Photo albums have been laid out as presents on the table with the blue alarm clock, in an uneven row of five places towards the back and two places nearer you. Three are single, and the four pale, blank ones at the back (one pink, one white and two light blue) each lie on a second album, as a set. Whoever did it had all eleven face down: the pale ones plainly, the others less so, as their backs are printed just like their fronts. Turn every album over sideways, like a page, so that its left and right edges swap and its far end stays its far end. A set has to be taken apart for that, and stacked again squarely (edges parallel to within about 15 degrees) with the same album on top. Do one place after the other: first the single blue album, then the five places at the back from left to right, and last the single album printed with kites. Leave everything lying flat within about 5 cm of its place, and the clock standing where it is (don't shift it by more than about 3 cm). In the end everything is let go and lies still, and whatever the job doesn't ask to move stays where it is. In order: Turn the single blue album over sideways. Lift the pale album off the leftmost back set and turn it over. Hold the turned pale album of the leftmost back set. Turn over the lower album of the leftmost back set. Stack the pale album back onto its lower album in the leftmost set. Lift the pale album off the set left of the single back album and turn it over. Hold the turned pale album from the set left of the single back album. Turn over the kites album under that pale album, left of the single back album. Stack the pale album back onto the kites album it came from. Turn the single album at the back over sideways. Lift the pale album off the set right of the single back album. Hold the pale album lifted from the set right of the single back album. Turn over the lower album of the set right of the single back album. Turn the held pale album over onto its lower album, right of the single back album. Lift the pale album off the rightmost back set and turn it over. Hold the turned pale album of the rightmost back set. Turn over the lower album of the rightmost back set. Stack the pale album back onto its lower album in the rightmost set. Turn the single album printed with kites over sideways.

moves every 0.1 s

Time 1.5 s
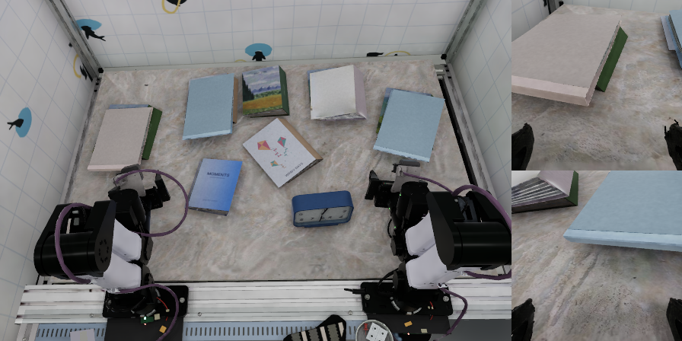C561 R576728373506539592599508490093 L411722374481534592597495522092

L497511492494493497500
L494523483488485494500
L503518479490477483495
L511510477495471474495
L522499481500469464490
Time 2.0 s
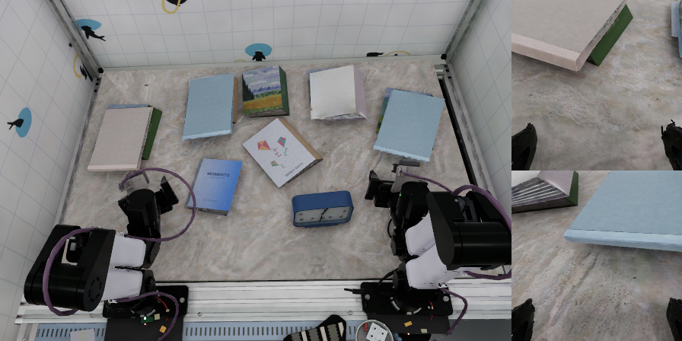C561 R576728373506539592599508490093 L417725370477543587592480534086

L527496483502468457493
L534498479496475450489
L540500473490482444492
L536496465484488443485
L536494458479494444489
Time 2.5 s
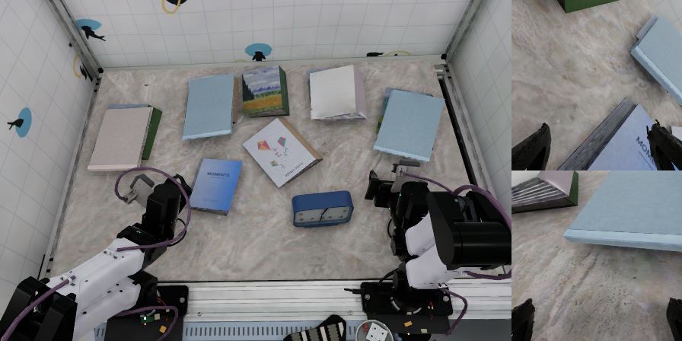C561 R576728373506539592599508490093 L434719364495555584553431549066

L533491450477498449484
L532489444476502455488
L529490448480503463482
L526489455484503470488
L521497476491502479489
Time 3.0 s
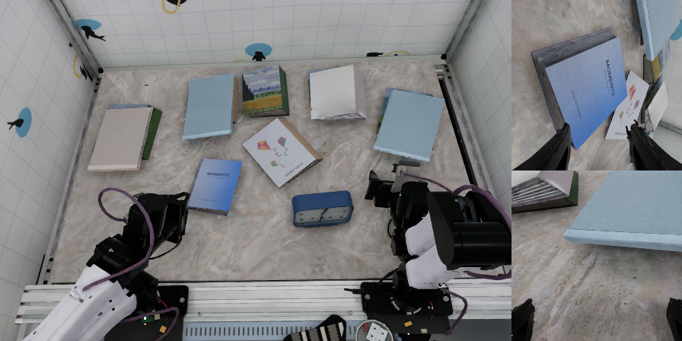C561 R576728373506539592599508490093 L447711349529560574515420559040

L517503496497500485494
L508512502497498492500
L504521501496498498500
L502513501
L503504502
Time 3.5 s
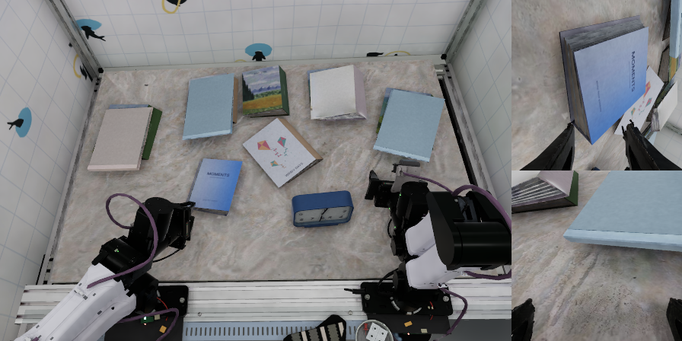C561 R576728373506539592599508490093 L448718347531565570510425565036

L503497503502500498500
L502496503502500498500
L502497503
L502497503
L502497502
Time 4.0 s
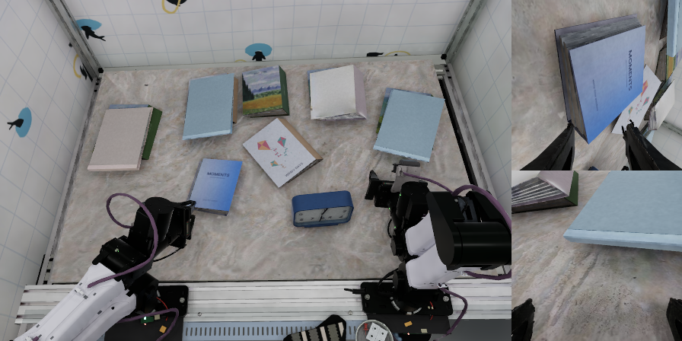C561 R576728373506539592599508490093 L449717348532564570509424564036

L501498501
hold
hold
hold
L502499503502500499500
L504498506504500498500
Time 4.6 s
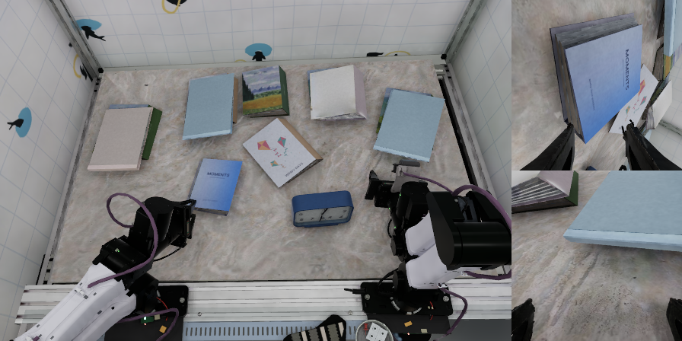C561 R576728373506539592599508490093 L449717348533562571508423563036

L506501511504500497500
L508503514504500497500
L508507516504501498500
L509507516505501498500
L508506517505501498500
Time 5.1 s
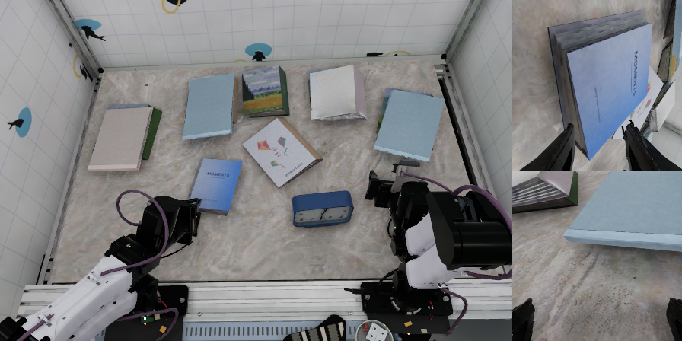C561 R576728373506539592599508490093 L452723352534562571508423564036

L507505517505501498500
L506503516504501499500
L506502515504501499500
L506500514505501500500
L505501513505501500500
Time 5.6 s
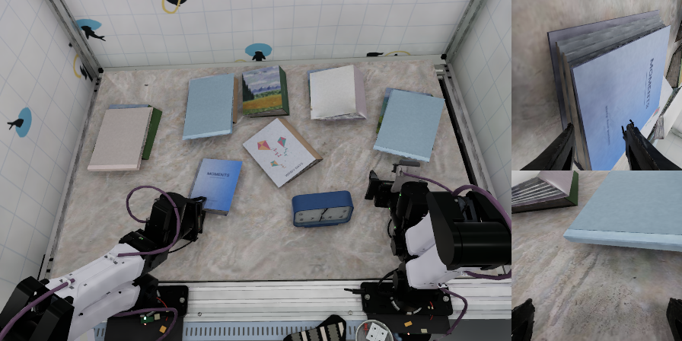C561 R576728373506539592599508490093 L453728355533563570508424565036

L504502512504501500500
L503503511503501501500
L500503507502500502500
L497503503501500503500
L492505498499499505487
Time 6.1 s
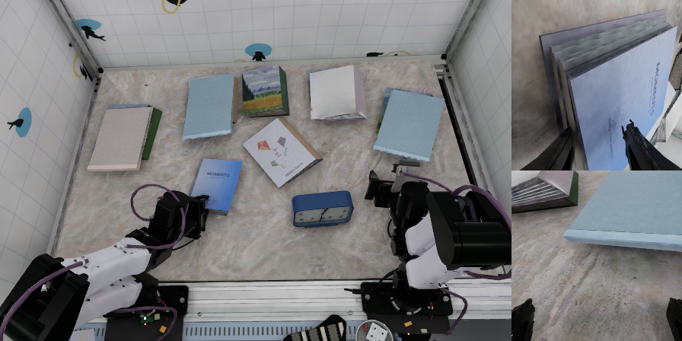C561 R576728373506539592599508490093 L454730357533563570508424565033

L487510492497498507487
L486505493500497507478
L486500494502496506484
L493489497506499502491
L499486496507501499500
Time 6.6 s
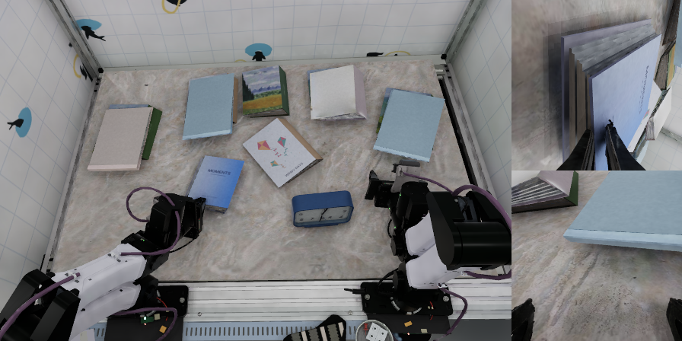C561 R576728373506539592599508490093 L453726358533557575504420559008

L504478500511502497491
L507472505514502495493
L506472508513502496494
L505468511513501497494
L505461511512501497495
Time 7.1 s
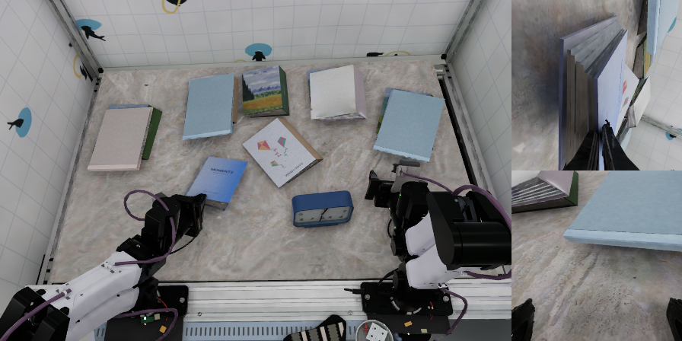C561 R576728373506539592599508490093 L454720358537548580501414551004

L505457510511501498496
L504461509509501498496
L504470508507501500500
L502484504503500502500
L502485504503501501500
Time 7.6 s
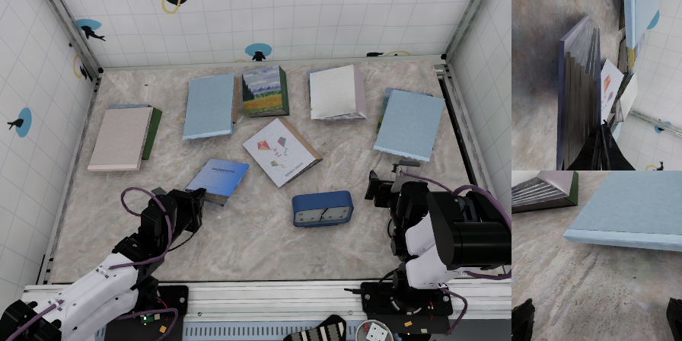C561 R576728373506539592599508490093 L455714359538543582499412547002

L502482506505500501500
L502483506505500500499
L502483505505500500499
L501485505504500500499
L500489504503499499499
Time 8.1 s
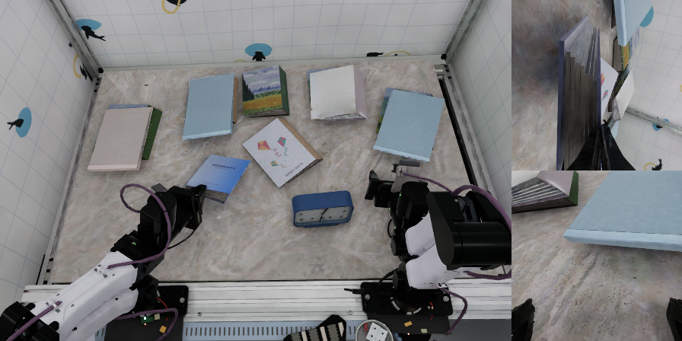C561 R576728373506539592599508490093 L456711360539541583500410544002

L500495502
hold
hold
hold
hold
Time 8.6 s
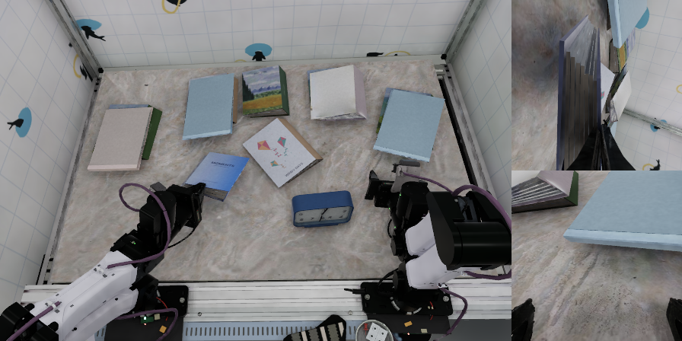C561 R576728373506539592599508490093 L455710361538540583500410544002

hold
hold
hold
hold
hold
L496500501503500508499
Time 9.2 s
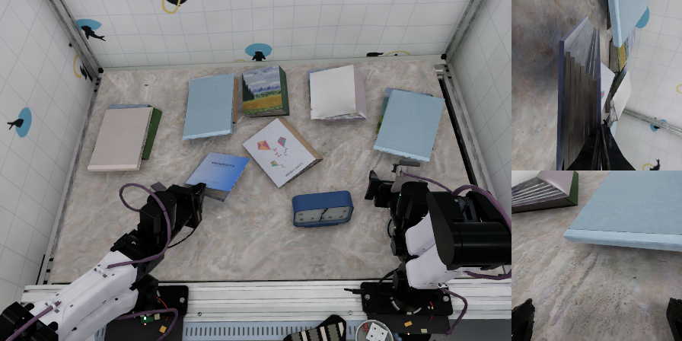C561 R576728373506539592599508490093 L456710361538540583500410544002

L491499501506499516499
L489493500514504534499
L488489499519507550499
L490487497521513564499
L491486497522516572499
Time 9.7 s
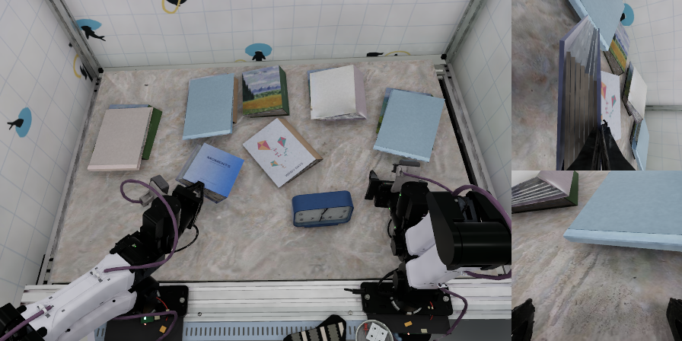C561 R576728373506539592599508490093 L455706360530537588542412523002

L490488497521519576499
L490492497519522578499
L489497496516524579499
L489499495514525580499
L489501494513527581499
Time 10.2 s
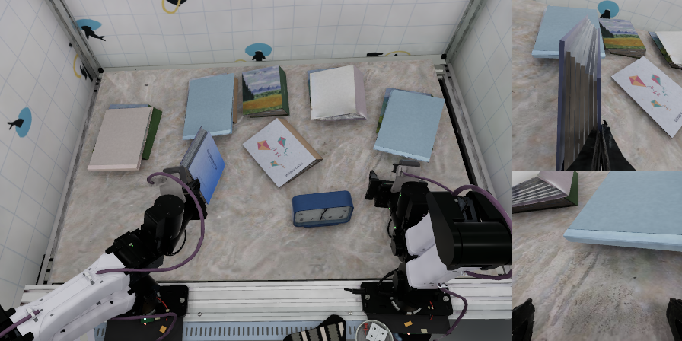C561 R576728373506539592599508490093 L454701359523538590596476486002

L489503493511527581499
L488507493510528581499
L488509492509528581499
L487512491507529580499
L488513491506530580499
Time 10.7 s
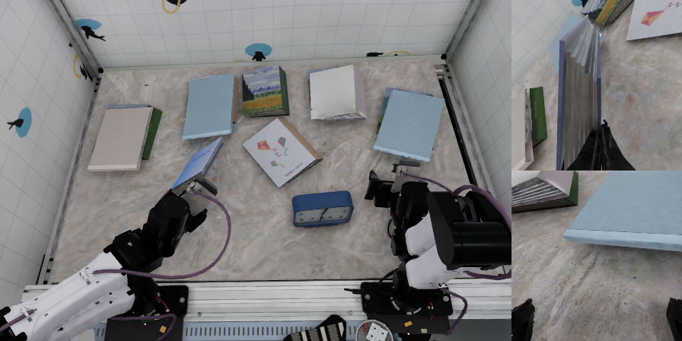C561 R576728373506539592599508490093 L452703356517544588566561457002

L490513493506528572499
L492515494505527565499
L496515498506520547499
L499517502506514533499
L499529500503509521499
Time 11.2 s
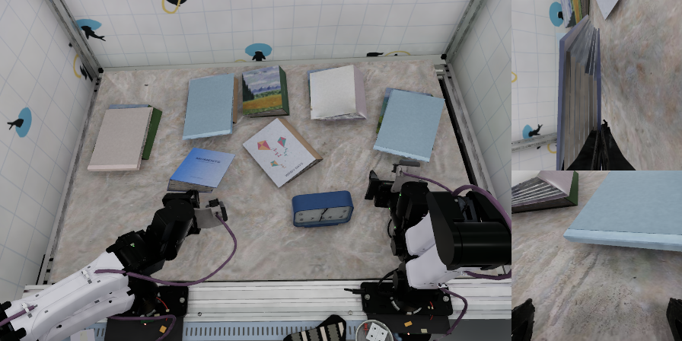C561 R576728373506539592599508490093 L452707355515545588508588453002

L498536498500505514499
L498540493495504509499
L499541489491504507499
L500540486489504505499
L501545481485505504499
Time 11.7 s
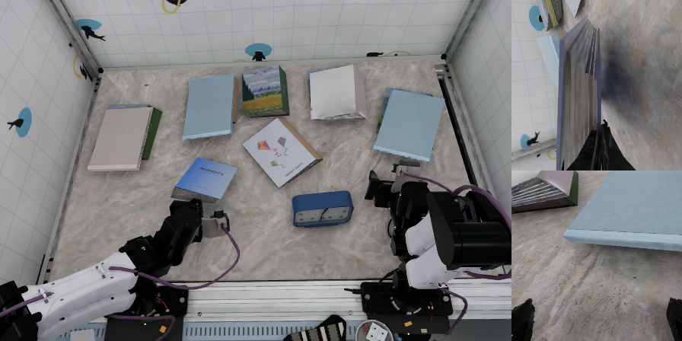C561 R576728373506539592599508490093 L453717354514548586499587451002

L499549479482505504499
L498555476478505505499
L495561473475505506509
L491566470472505508500
L486565468472505510500
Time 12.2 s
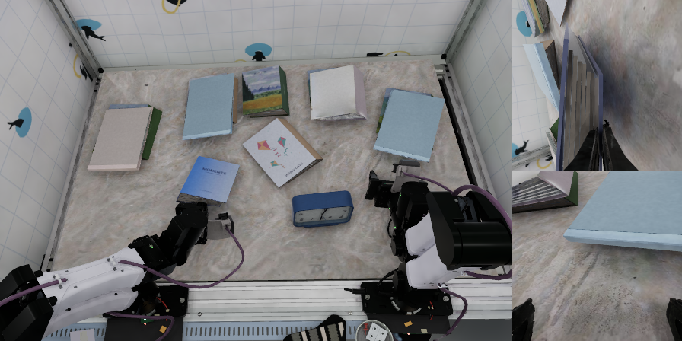C561 R576728373506539592599508490093 L455723353516554582498584445004

L482554470477503510500
L473548470479500514514
L464548468479497518500
L460541465481496520500
L462530464485496518495
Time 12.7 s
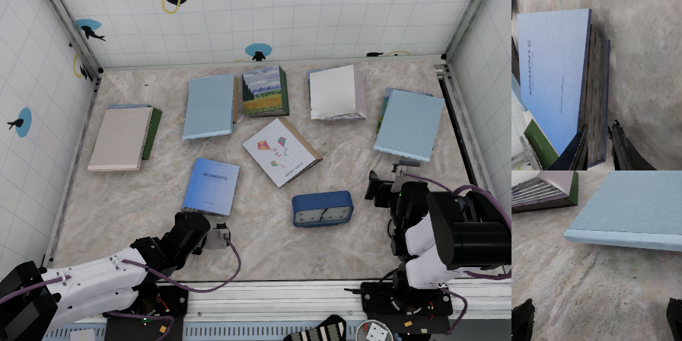C561 R576728373506539592599508490093 L451731348512565575491576435016

L468508467490497514500
L471493470492496512500
L481483480495496507509
L490480487497496503509
L486496490496496506505
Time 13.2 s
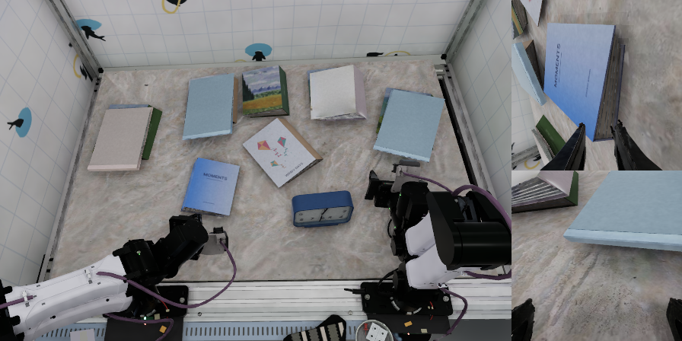C561 R576728373506539592599508490093 L453721342517562576495578437021

L482508490494496509500
L480513492494496510500
L482512492494497509500
L484511493495498509500
L484510493495498509500
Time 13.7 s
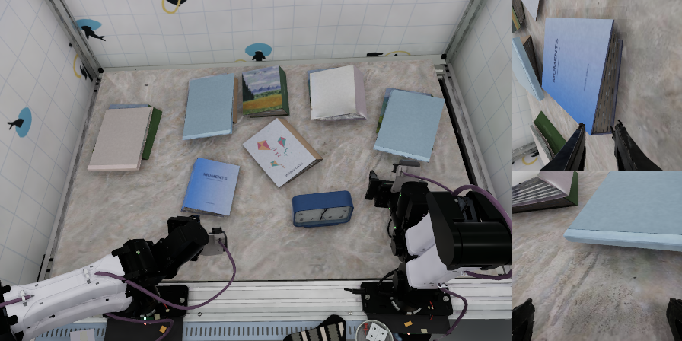C561 R576728373506539592599508490093 L451721342514564576496577436021

L486509494496499508500
L488508495496499507500
L491506496497499506500
L494504497498500504500
L496503498
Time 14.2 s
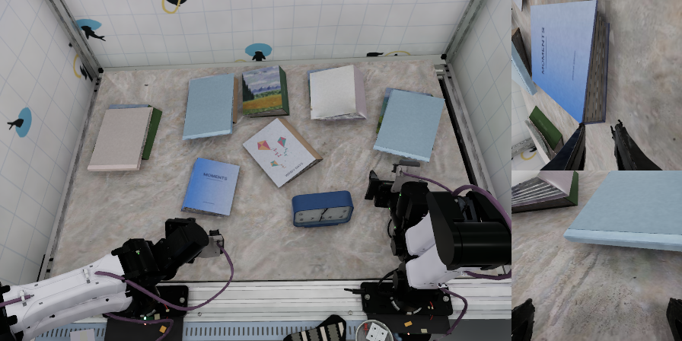C561 R576728373506539592599508490093 L448723340509567574492574434021

L498503499
hold
hold
hold
L499499498492501502500
L499497496484502504500
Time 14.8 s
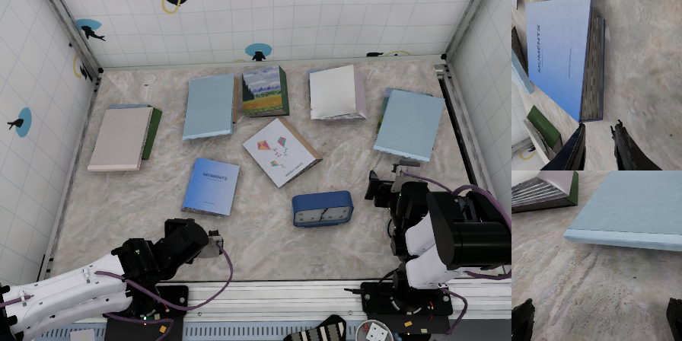C561 R576728373506539592599508490093 L448722340508569572492572431021

L495482511484501502505
L493472525487501500505
L485466544503502495506
L485465556517506491500
L479471557524509492505
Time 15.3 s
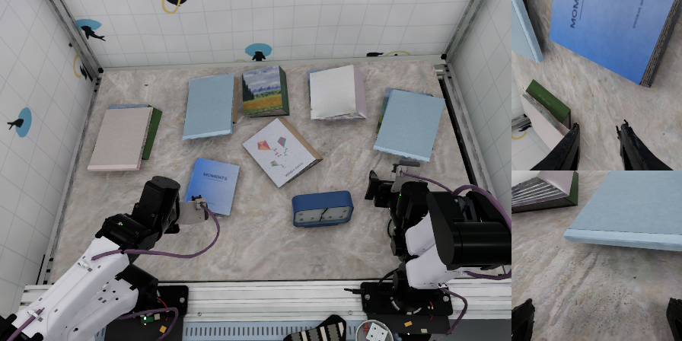C561 R576728373506539592599508490093 L436712355499571570504570429029

L478470558529511493500
L475473553529513496500
L474472550530514498500
L471474541531517500506
L470474534532519501506
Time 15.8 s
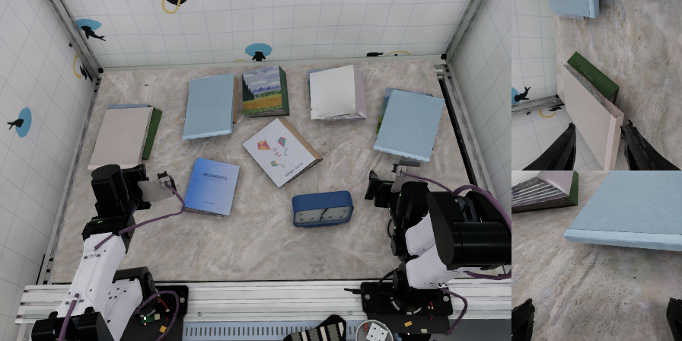C561 R576728373506539592599508490093 L418708370500554584511584446034

L465476522533520504506
L464475515535521508500
L456483508531517511505
L450490504527512513500
L465502506520509510500
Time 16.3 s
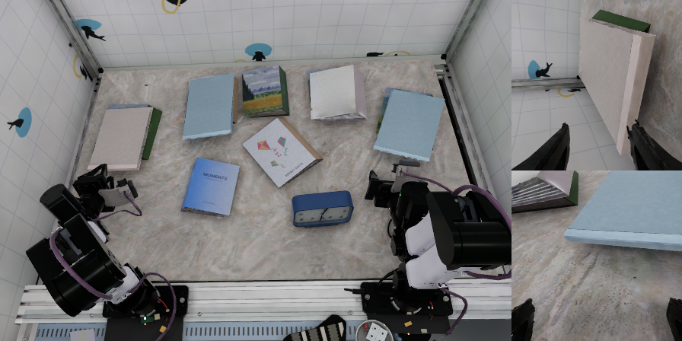C561 R576728373506539592599508490093 L392713374502534594511593466042

L482512509513507507500
L501512512508508504500
L506511510504506501500
L507499508505506502500
L507493507505506503500
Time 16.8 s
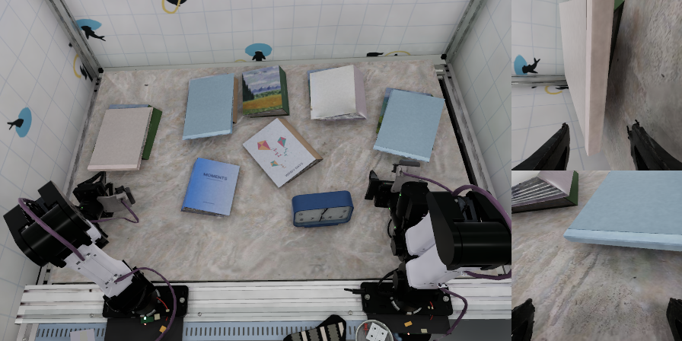C561 R576728373506539592599508490093 L386724375503533594513593467043

L506490505506505503500
L506491504505505502500
L507493504505505502500
L507494503504505501500
L507495503503505501500
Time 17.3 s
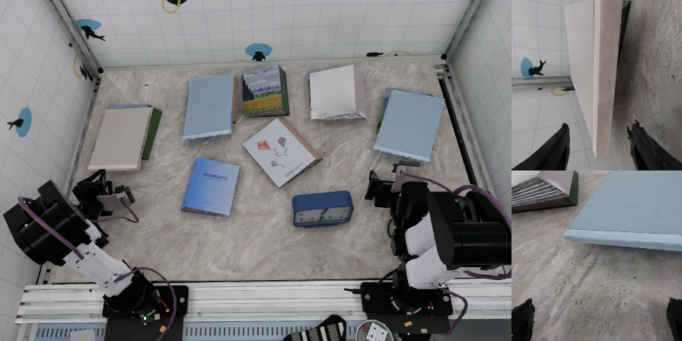C561 R576728373506539592599508490093 L387723376504531595511595469043

L505496501503504500500
L504497501
L502499500
hold
hold
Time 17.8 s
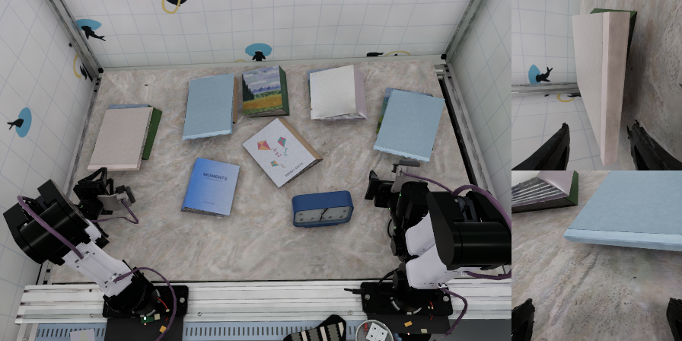C561 R576728373506539592599508490093 L388721377507528596509595472043

L499502499
L499502499
L499502499
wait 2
L498501502499498501500
L497501505
L497503510
L497504516500498501500
L497505519500497501500
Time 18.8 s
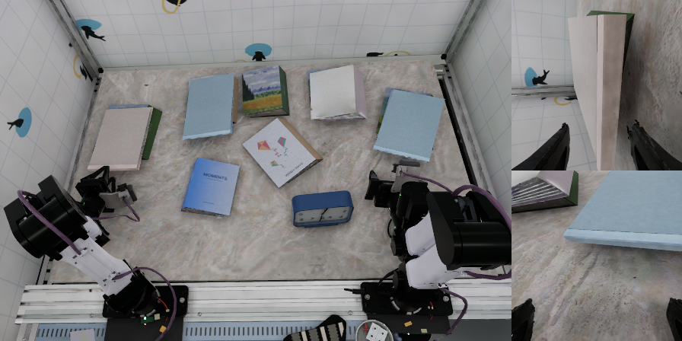C561 R576728373506539592599508490093 L389724379509529595509595470043

L496504520501497501500
L495502520501496502500
L495501520501496502500
L496501520501496501500
L495502519501496501500
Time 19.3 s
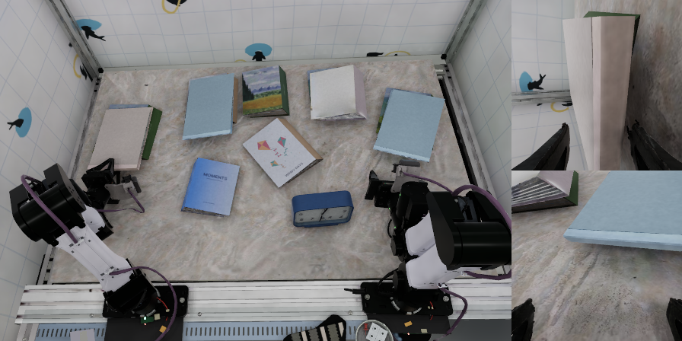C561 R576728373506539592599508490093 L390726387509529595509595470043

L496503518500497501500
L496502518501497501500
L497500513
L497500507500497500500
L498498502500498500492
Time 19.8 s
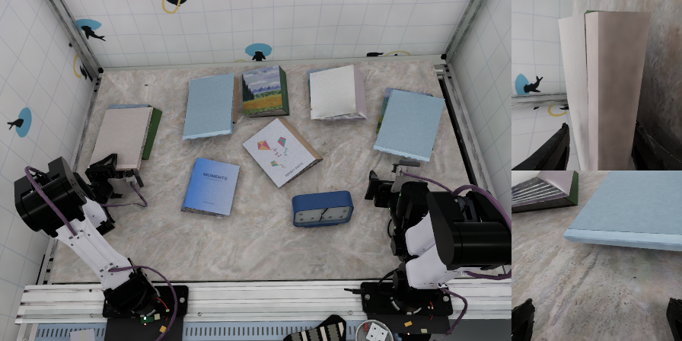C561 R576728373506539592599508490093 L390728391509529595509595470041

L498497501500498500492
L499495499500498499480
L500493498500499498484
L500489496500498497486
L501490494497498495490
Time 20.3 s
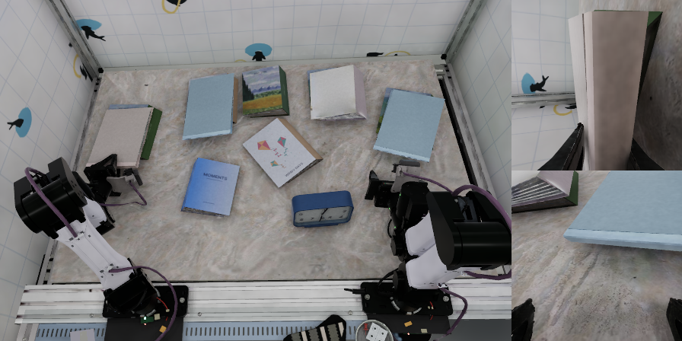C561 R576728373506539592599508490093 L390724392508526596509596473021

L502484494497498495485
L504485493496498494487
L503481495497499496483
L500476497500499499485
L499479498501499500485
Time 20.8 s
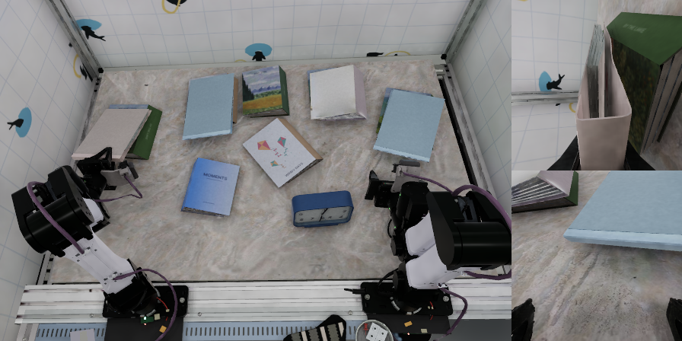C561 R576728373506539592599508490093 L390715392508524597510596475016

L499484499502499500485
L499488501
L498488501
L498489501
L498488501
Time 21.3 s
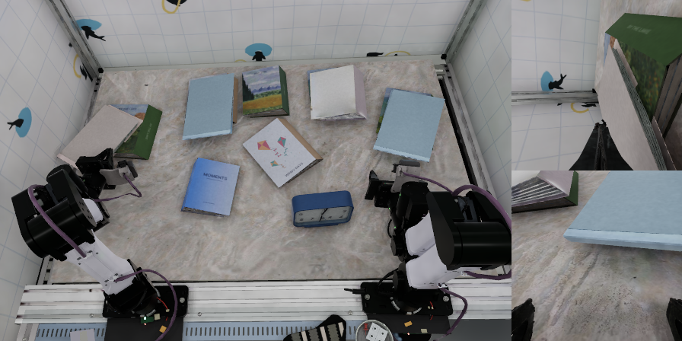C561 R576728373506539592599508490093 L390713391508524597511596475000

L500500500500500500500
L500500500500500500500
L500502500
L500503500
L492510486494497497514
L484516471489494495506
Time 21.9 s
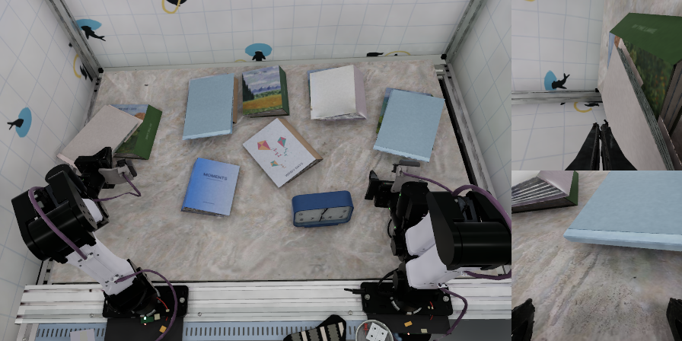C561 R576728373506539592599508490093 L388712390507523597511596476005

L474519457487493495515
L472523449487495495511
L472525453488496498526
L473523459489497501518
L483522479493499504518
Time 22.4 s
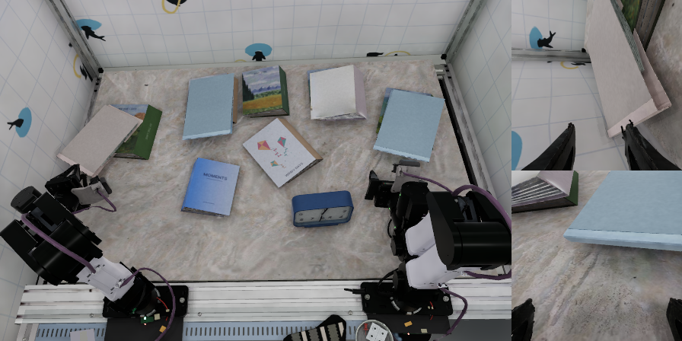C561 R576728373506539592599508490093 L372714374493532595515594470037

L489521497497501506510
L499524506497503503506
L504527506497503499500
L505516505498503500500
L503509504
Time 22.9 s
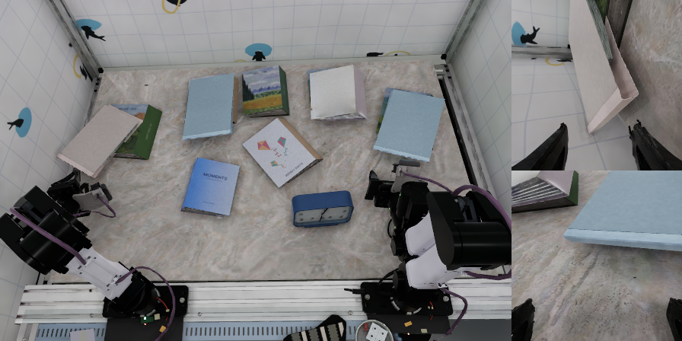C561 R576728373506539592599508490093 L371721374494535593516593466045

L502505502
L502505502
L502505502
L502505502
L501505502
L501504501
L500502501
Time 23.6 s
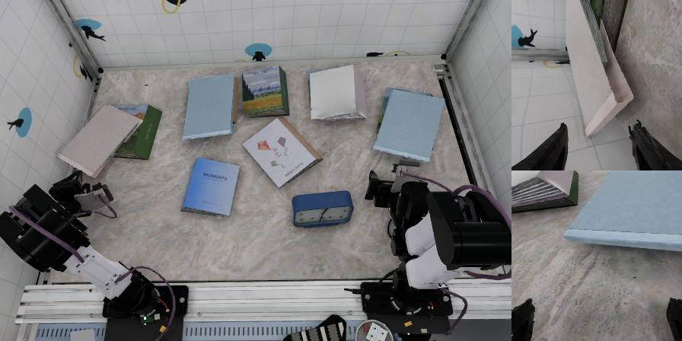C561 R576728373506539592599508490093 L371722375495536593515593465045

hold
hold
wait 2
L498500502500499501500
L497501504
L496503509501499502500
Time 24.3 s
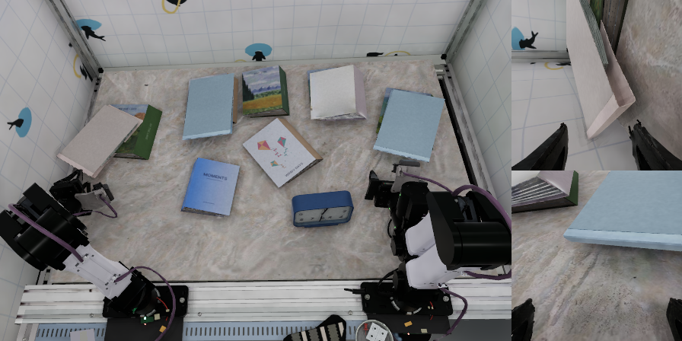C561 R576728373506539592599508490093 L371722376496535593513593465045

L494506512
L494508515
L493507516
L493505517500497499500
L494505517500496499500
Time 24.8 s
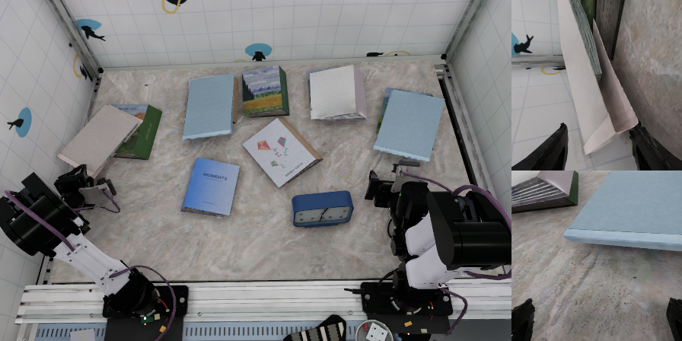C561 R576728373506539592599508490093 L371726382497535593510593465045

L494505516500496498500
L495507516500496498500
L495507516500496498500
L495506516500496498500
L496506515500497498500
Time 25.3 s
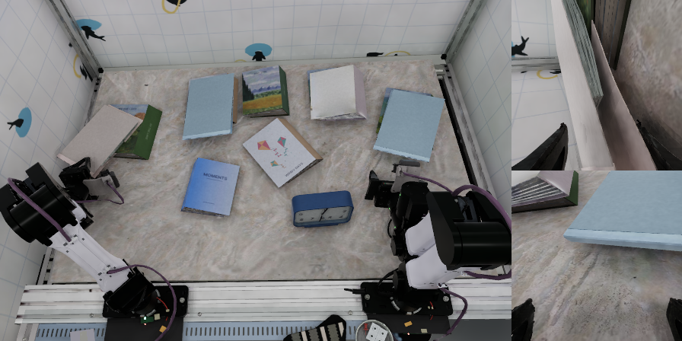C561 R576728373506539592599508490093 L371729389497536593510593465045

L496505513500497498500
L497504508500497497500
L498503502500498497500
L498501499501498497488
L499499498501499498488
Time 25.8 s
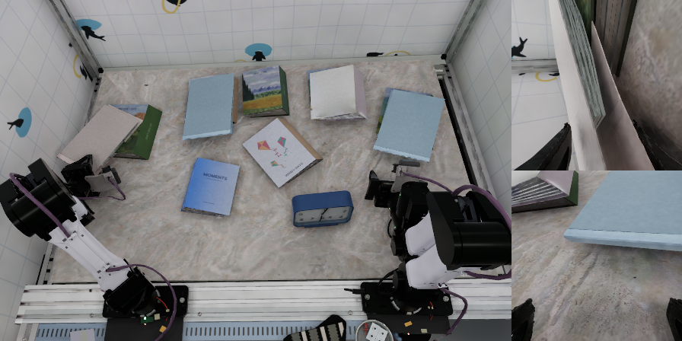C561 R576728373506539592599508490093 L371730392497535594511593465037

L500493498503499498482
L501487497506500498488
L501482496507499497486
L501481493506498496490
L502479492505498495484
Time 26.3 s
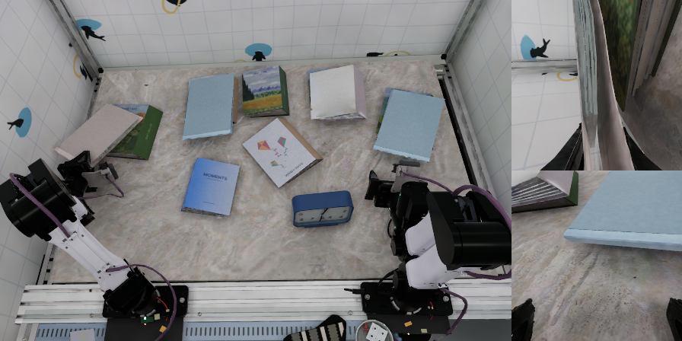C561 R576728373506539592599508490093 L370722394497525597507597476019

L503479491503497493487
L503481490500497493484
L501478491500497494484
L500480493500497496485
L499485494501498497490
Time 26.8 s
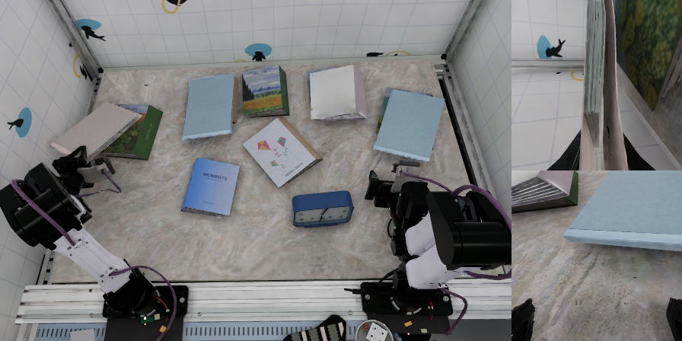C561 R576728373506539592599508490093 L371715394497523597510597478016

L498492494500498497490
L498494494500498497490
L498492495501498497490
L498490495502498498490
L498490495502498499490
